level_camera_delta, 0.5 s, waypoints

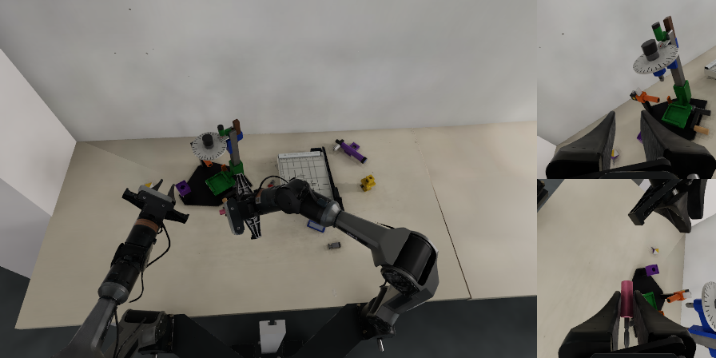R -101 751 370, -69 70 19, -29 -51 81, 12. L -273 737 432, 10 26 96, 86 47 -21, 25. Camera 992, 0 85 53, 100 0 0

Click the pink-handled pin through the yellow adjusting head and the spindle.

R570473487519495494488 L552503498508522506499
